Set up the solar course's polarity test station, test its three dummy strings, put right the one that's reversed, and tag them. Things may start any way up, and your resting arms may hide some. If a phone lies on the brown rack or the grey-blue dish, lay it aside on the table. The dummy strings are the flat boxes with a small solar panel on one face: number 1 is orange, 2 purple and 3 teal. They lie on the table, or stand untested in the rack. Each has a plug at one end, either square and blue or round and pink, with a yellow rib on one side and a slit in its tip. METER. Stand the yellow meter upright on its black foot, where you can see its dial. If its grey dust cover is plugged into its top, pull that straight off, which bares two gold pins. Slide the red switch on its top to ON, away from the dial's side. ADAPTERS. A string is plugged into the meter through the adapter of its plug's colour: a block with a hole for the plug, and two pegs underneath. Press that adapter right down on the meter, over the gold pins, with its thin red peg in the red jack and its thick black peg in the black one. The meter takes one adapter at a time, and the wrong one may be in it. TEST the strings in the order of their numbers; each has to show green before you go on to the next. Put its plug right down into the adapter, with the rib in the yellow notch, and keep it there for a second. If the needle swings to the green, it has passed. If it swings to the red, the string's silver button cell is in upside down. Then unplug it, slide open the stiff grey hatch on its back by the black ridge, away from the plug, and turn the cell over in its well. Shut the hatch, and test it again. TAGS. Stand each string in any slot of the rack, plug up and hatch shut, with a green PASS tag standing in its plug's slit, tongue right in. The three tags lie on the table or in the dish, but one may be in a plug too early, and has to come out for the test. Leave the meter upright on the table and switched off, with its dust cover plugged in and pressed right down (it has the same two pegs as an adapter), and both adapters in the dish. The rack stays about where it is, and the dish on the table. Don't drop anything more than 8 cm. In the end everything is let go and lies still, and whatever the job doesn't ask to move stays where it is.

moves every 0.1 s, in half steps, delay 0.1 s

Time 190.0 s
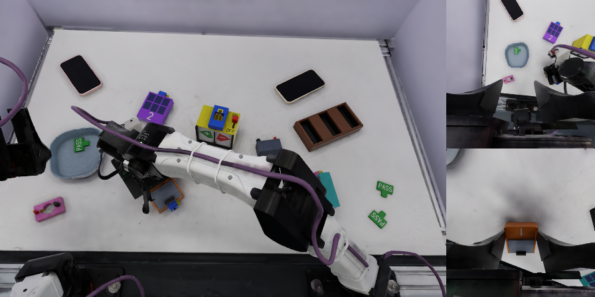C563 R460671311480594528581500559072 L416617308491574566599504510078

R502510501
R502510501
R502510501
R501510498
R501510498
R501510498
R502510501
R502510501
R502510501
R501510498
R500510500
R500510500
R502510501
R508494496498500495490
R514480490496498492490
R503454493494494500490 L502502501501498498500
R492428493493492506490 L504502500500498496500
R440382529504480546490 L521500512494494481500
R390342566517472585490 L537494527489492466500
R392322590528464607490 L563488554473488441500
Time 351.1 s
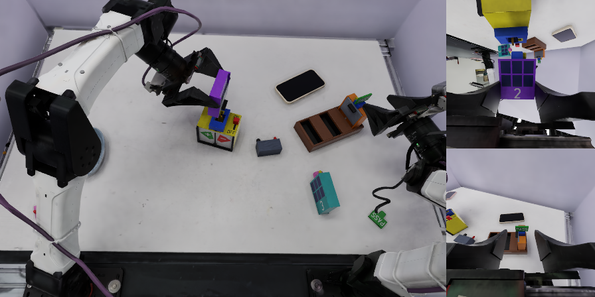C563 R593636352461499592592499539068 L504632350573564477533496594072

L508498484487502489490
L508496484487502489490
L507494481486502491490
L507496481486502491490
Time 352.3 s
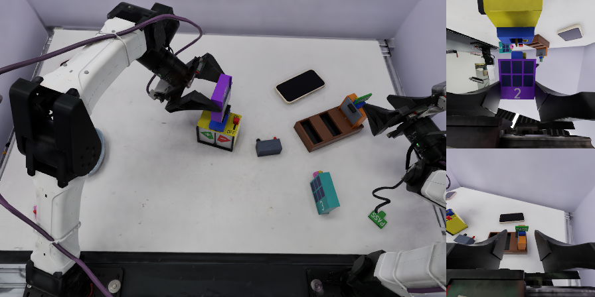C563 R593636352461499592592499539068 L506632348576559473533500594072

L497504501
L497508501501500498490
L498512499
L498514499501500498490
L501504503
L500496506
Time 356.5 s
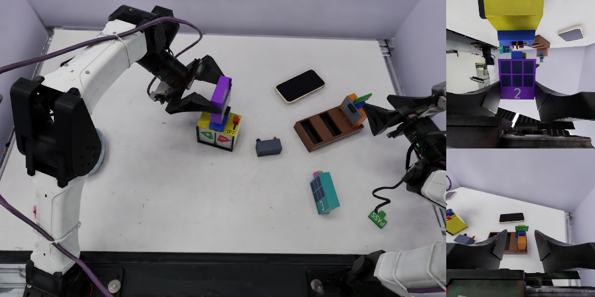C563 R593636352461499592592499539068 L505634348577558472534500594072

L498508499
L500508500
L500508500
L500508500
L500508500
L500508500
L500508500
L500508500
L500506500
L500506500
L500506500
L501506498
L501506498
L501504498
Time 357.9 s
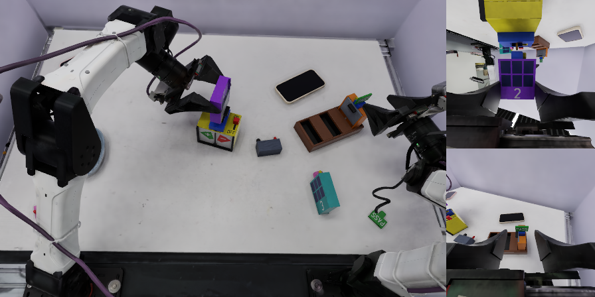C563 R593636352461499592592499539068 L505634348576558473534500594072

L501504498
L501504498
L501504498
hold
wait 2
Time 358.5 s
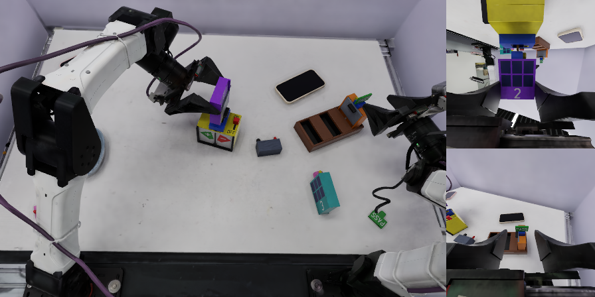C563 R593636352461499592592499539068 L505635348576558472534501594072

hold
L502502501
L503506503
L502508501
L502512501
L502510501
L502504501
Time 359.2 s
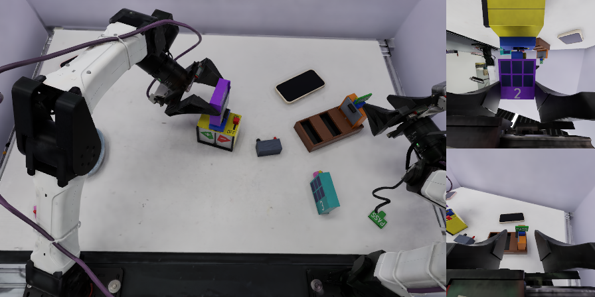C563 R593636352461499592592499539068 L505636348576558472534501594072

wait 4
L503506503503500499490
L502514505
L502522507
L502522507
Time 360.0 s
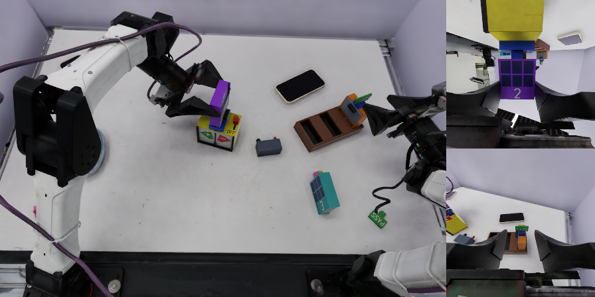C563 R593636352461499592592499539068 L505638348576558472534501594072

L500524504
L498528499
L498522499
L499510502
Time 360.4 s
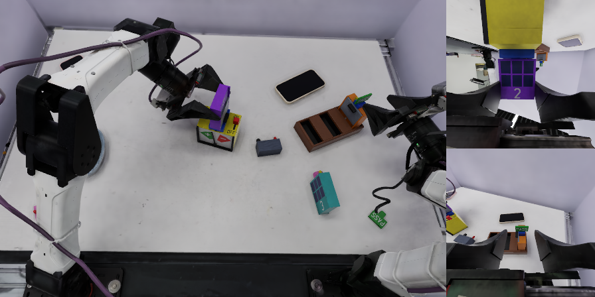C563 R593636352461499592592499539068 L505641348577558472534501594072

L497508501
L497508501
L497508503
L497508501
L497508503
L497508501
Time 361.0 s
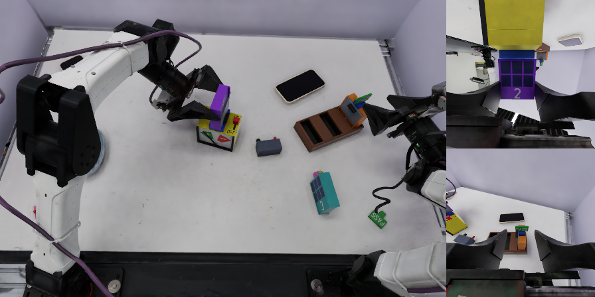C563 R593636352461499592592499539068 L505641348578556472534501594072

L497508503
L497508503
L497506503
L499506502
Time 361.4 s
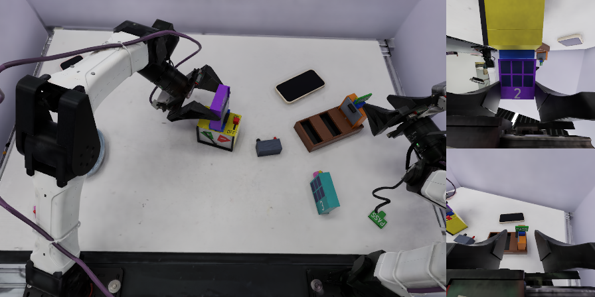C563 R593636352461499592592499539068 L505641348578556472534500594072

L499506502
L499504502
L497504501
L497504503
L497504503
L497504501
L499504502
L499504502
L499504502
L497504501
L497504501
L497504501
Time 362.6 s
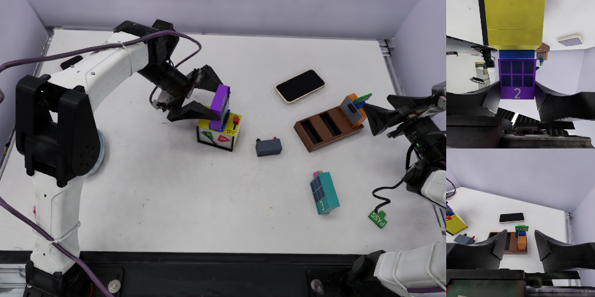C563 R593636352461499592592499539068 L505641348578556472534500594072

L499504502
L499504502
L499504502
L499504502
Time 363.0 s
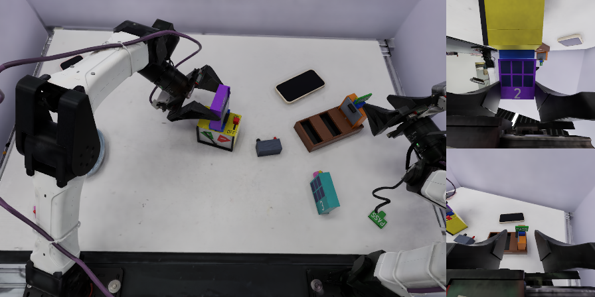C563 R593636352461499592592499539068 L505641348577557472534500594072

L499504502
L499504502
L498498499499500502490
L499492497
L499486497
L499480497497500501490
L498472495
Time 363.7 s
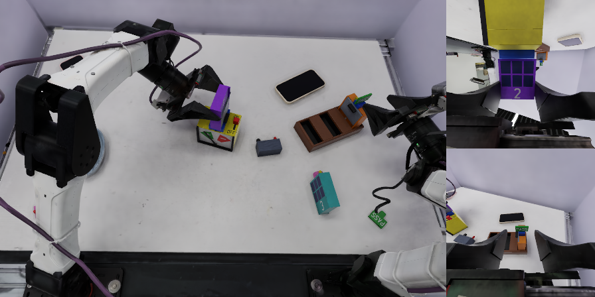C563 R593636352461499592592499539068 L505641348577557472534500594072

L498464493
L498454495494500498490
L498442495493498495490
L499432497495498492490
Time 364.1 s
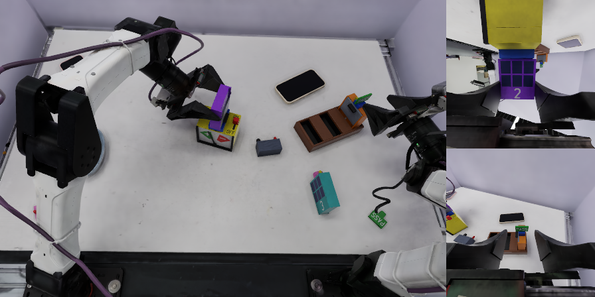C563 R593636352461499592592499539068 L505641348574562473534499594072

L505426498495500485490
L508428496493500480490
L510432495491500478490
L510444491488500476490
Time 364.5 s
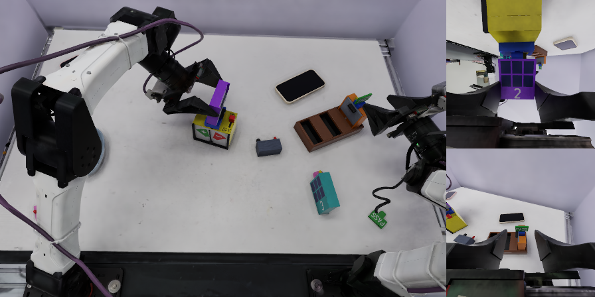C563 R593636352461499592592499539068 L504639349570567476534498594072

L512448492488500476490
L512448492489500477490
L512448492489500477490
L512450492489500477490
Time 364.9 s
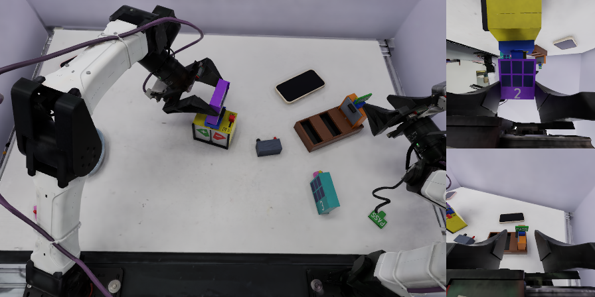C563 R593636352461499592592499539068 L504638349570567476534498594072

L512456492489500477490
L512462490489500477490
L514470490491502479490
L517474489492502482490
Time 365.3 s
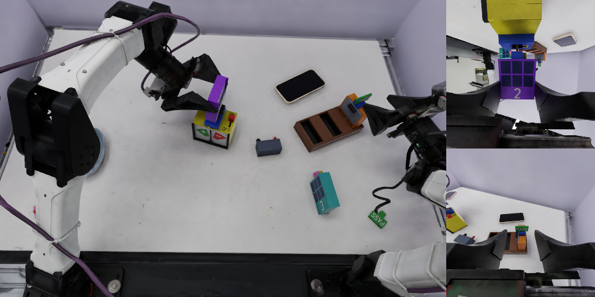C563 R593636352461499592592499539068 L503635350573564475533499594072

L515480489495502485490
L514486492495502490490
L508492495498502493490
L506496496
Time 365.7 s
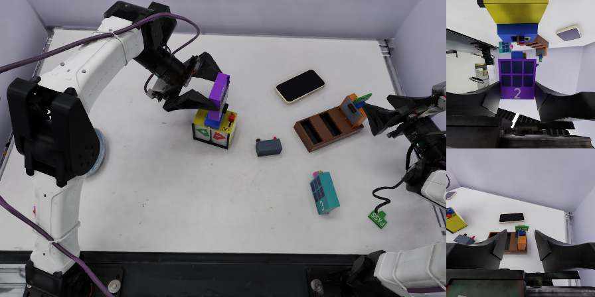C563 R593636352461499592592499539068 L504632349577558473533500594072

hold
hold
hold
L500504500
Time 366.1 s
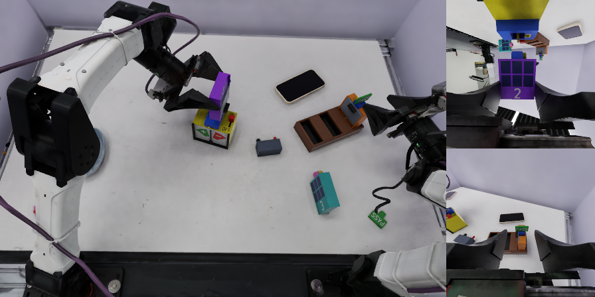C563 R593636352461499592592499539068 L505631348577557473533500594072

L498504499
L498504499
L498504499
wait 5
R488514491489494500500 L498482493504506501490
R478528485478488500500 L497466486506510500490
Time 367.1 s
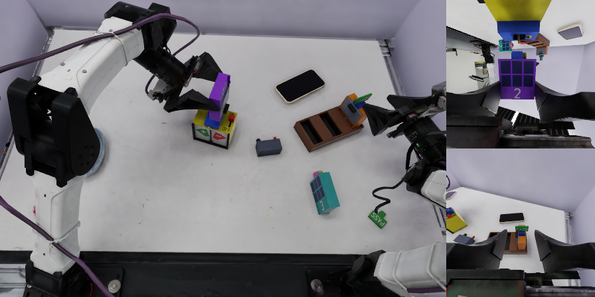C563 R593636352461499592592499539068 L505632348577557473533500594072

R459522474469480497506 L506444485534528489490
R444502466469472493506 L515436484559544479490
R430478459473464486510 L522450481578558474490
R419472455472458483506 L528470476588566471490
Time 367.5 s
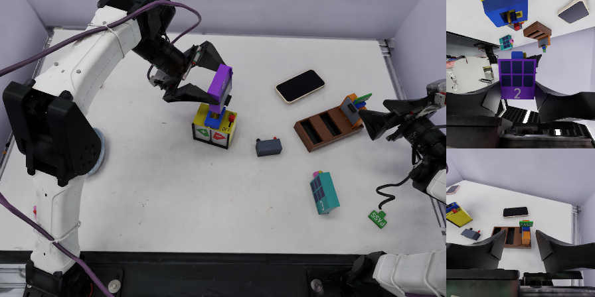C563 R590637349456509589590502544074 L505623347578558474543480588072

R408478449470452484509 L529488474592570470490
R406480443467450485505 L529496479595572467490
R402480438469446486509 L528502487599572464490
R398478430469444486506 L530502494602572461490
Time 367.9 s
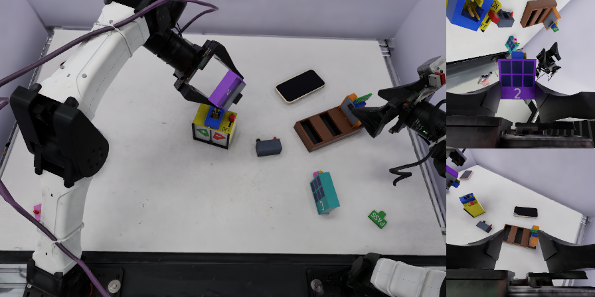C563 R581629346442523578580496560084 L509621342576559473563445555072

R389470426471438487510 L532506499605570460490
R382464426471434487506 L535506503605570458490
R369462438470430489500 L538508508607570459490
R358464447467430492500 L536508507607570459490
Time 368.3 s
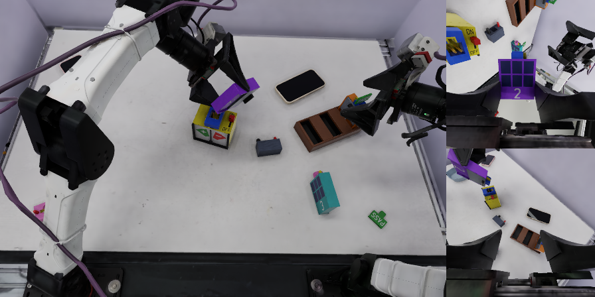C563 R568620342427536558560493580094 L512623340577559475562422503072

R363478461475440493500 L539508510609570460490
R376492473483452494500 L541508511609568460490
R410510477489468496500 L544500514610568458490
R435516486493480497500 L545492517612566457490
